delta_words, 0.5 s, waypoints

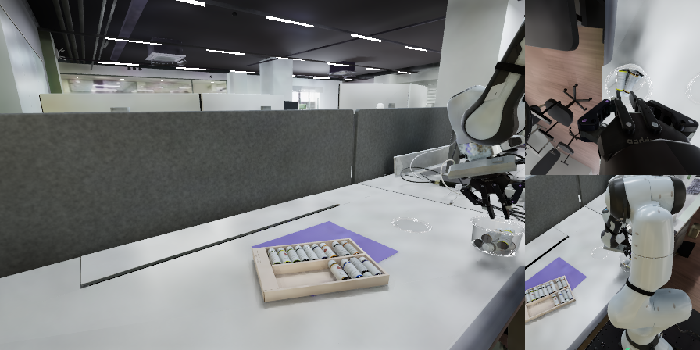R 639 280 663, 33 93 -13, -59 31 74, 26. Camera 383, -1 23 97, 100 3 0

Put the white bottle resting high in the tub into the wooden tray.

R left 23 down 25 near 4 tipaway 5 cw 15 tipleft 18 open 1
